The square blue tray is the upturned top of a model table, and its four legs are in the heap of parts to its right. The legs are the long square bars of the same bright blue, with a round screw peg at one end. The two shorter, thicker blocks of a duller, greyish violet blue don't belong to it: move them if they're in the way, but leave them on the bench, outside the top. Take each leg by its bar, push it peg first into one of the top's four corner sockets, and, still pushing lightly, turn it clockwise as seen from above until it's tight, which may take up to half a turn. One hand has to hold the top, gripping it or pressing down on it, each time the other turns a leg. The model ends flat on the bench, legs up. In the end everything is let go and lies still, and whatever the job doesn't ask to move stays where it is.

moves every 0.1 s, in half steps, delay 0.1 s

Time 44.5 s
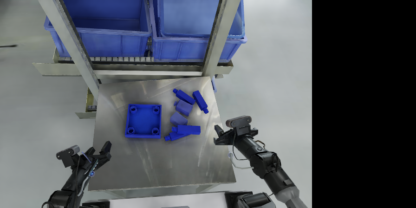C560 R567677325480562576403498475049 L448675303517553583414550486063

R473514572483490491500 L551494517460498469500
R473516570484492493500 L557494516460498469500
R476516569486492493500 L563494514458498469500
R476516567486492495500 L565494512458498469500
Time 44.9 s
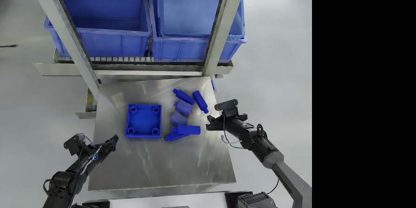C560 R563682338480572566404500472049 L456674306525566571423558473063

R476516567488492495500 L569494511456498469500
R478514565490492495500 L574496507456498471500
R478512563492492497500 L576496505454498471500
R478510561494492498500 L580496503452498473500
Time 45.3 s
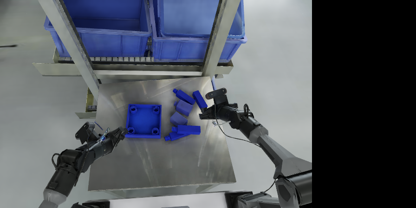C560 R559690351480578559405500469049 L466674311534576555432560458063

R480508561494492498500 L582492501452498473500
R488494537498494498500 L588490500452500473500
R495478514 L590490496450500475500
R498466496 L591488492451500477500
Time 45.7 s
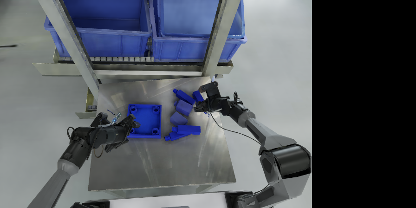C560 R556697361480582554406499466049 L478675316542583537441556442063

R500460494506496502500 L585486485455502479500
R500458494506496502500 L571484481461502481500
R500460494506496500500 L562480476467504484500
R502462494 L552478471471504486500
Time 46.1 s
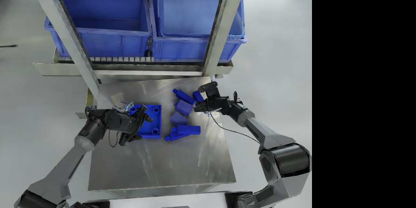C560 R555696361479582554406499465049 L490676320547585522446548430063

R502472498 L546474467475504486500
R502484498 L538474464477506488500
R502494500 L532472464481506489500
L531470462483506489500
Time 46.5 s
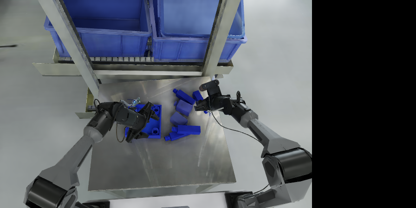C560 R555692360479580555406499465049 L496677321550586515448543426063

L529470462483506489500
L529468460483506489500
L527468460483506489500
L521466457485506489500
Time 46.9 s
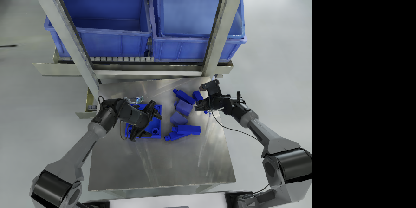C560 R555692360479580555406500465049 L499678322551585511449540424063

L517466457487508491500
L513464457489508491500
L511464457491508491500
L511464455491506491500
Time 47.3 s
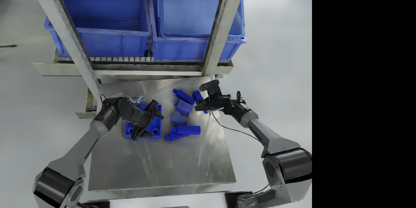C560 R555692360479580555407500464049 L500678323551585510449539423063

L509466454491506491500
L507468460492506493500
L504476470494506496500
L501486482
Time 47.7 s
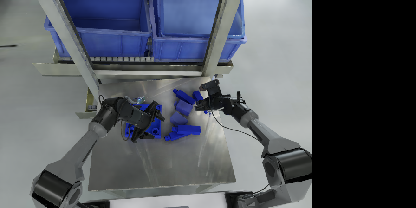C560 R555692360479580555407500464049 L501675319554584506449538423063

L501494492
hold
hold
hold
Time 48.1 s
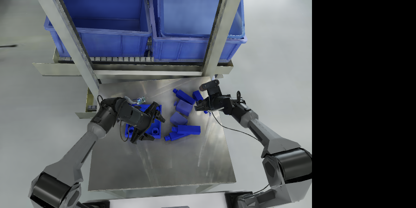C560 R555692360479580555407500464049 L501674317554584504448537423063

hold
R502510504500500500495
R502518506500500500495
R503526510
R503534512
R505538510
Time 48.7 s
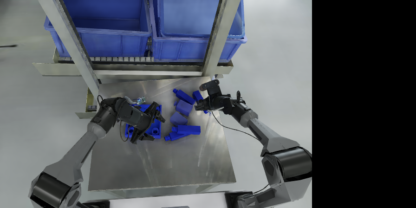C560 R556693362479580556407500465045 L501674317554584504448537423063

R505538508
R504542504
R502546500
R502548496
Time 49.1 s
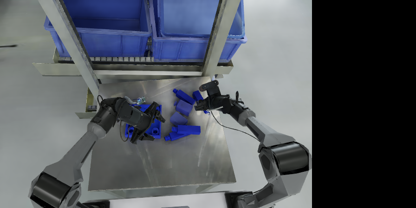C560 R556697363479580557407500464045 L501674317554584504448537423063

R502544496
R502538496
R502528496
R502526494
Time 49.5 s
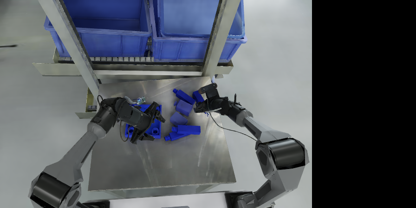C560 R556702364478580557407500464045 L501674317554584504448537423063

R503528492
R503532492
R503534492
R503528492
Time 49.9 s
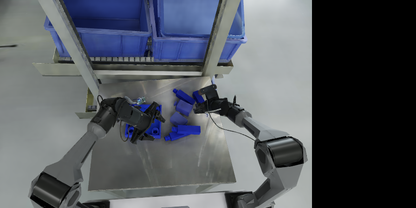C560 R556705364478579557407500464045 L501674317554584504448537423063

R503520492
R503516492
R503514492
R503514492
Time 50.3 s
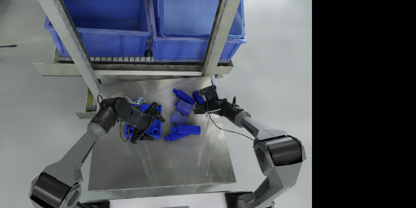C560 R556706364478579557407500464045 L501674317554584504448537423063

R503516492
R503512492
R500508494
R500504498
hold
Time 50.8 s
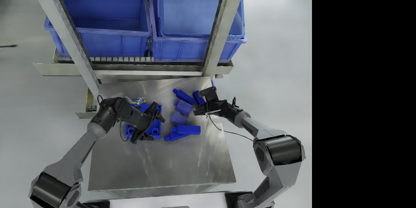C560 R557707363479580556407500464045 L501674317554584504448537423063

hold
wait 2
R500500500498500500460 L510520501496502502500
R500500500498500500460 L520542501490504505500
R500498500498500500470 L520538501490504503500
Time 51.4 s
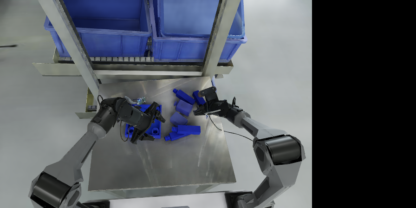C560 R557708363479580556406500465031 L502674317554584503448537423063

R498500500498500500470 L514526501494502504500
R496474500500498500470 L506512500
R496448498 L504504500
R491424491504496500490 L502504502
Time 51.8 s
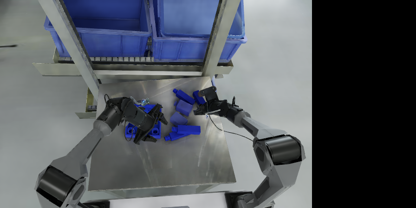C560 R557707363479581555406500465031 L504678317553585499446533422063

R487404487512496503490 L502504502
R487422491512496503490 L500504502
R479428481516494503490 L500506502
R472426472520492503490 L500504502
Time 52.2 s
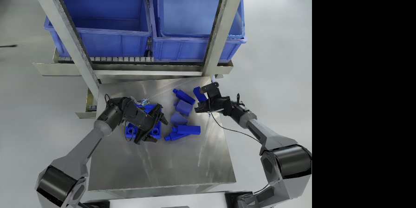C560 R556695361477579557407500463031 L504678317553585499446533422063

R466418462524490504490
R465420458526488504490
R463424456528488504490
R463426457530488504490
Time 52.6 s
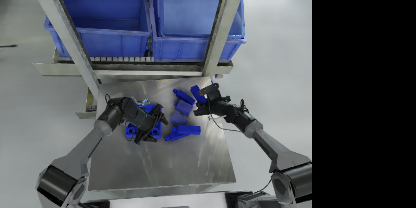C560 R551684354472573563410502457031 L504678317553585499446533422063

R474448474524492504490
R470456470526490504490
R462456461528486504490
R459454455530484504490
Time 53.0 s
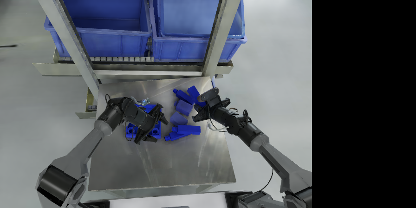C560 R546676346467565569412506452031 L504678317553585500446533422063

R453462449532482504490
R451472447532480504490
R453482451530482504490
R453496453528480502490
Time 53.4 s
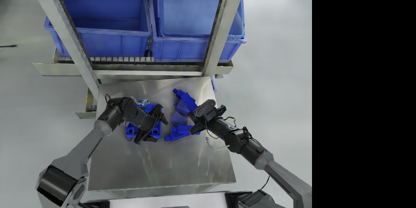C560 R538672336457555572418511443031 L504678317553585500446533422063

R451510451528478500490
R451518449526478498490
R453530453522478495490
R457536457520478495490
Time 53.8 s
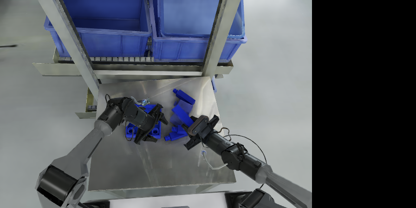C560 R530676325448548571427519434031 L504678317553585500446533422063

R459542459518480495490
R468532474514484497490
R467538476510484495490
R462554467509480489490 L502498504
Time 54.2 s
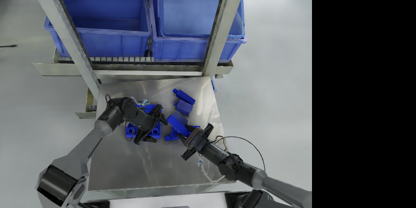C560 R527681319443544570432523430031 L503679317552586499446532422063

R460560461509478485490 L502496504
R465558460509476481490 L516502507502498494500
R467556456507472478490 L529508512505498490500
R471546460508472476490 L537510516507498490500
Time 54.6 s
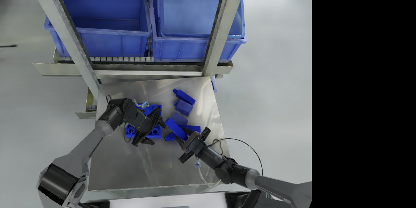C560 R525686318443542570432523431031 L501682315548587495443526422062

R472536464507474478490 L543508521511496489500
R468524466509474481490 L545500521513496487500
R466516468511474483490 L541492523513496487500
R462512469513472483490 L539492521511496487500
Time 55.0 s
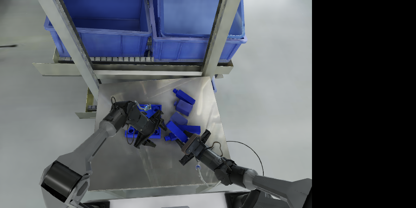C560 R526690317444545570431522431031 L503687314547588494443525422062

R460508469515470483490 L539494519509496487500
R460506469515470483490 L541496519509496487500
R460504469515470483490 L543498519511496487500
R458502471517470483490 L543498521511496487500
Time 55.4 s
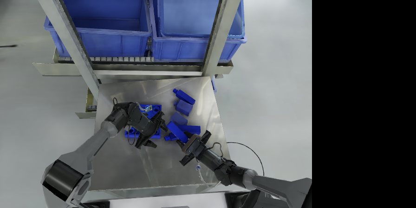C560 R527691317445547569431521431031 L504688314547588494443525422062

R456498471517468483490 L541494523511494487500
R456496471519468485490 L537488522511494489500
R454496471519468485490 L535484522511494489500
R454494473519468485490 L533484522511494489500
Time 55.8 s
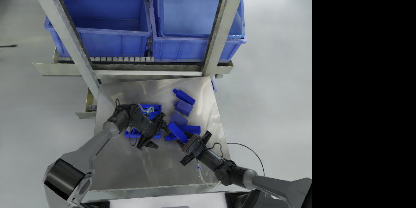C560 R527692317446548569431521431031 L505690314548588494442526422062

R454494473519468485490 L533482522511494489500
R454494473519468485490 L533482522511494487500
R452494473519468485490 L533482522511494489500
R452494473519468485490 L533482524511494489500
R473496484513478491490 L505480508504500496500
R494500498506490496490 L478476493498504504500
R502502502504494498490 L471474488494506506500
R500502500500500500490 L466458494500502504500
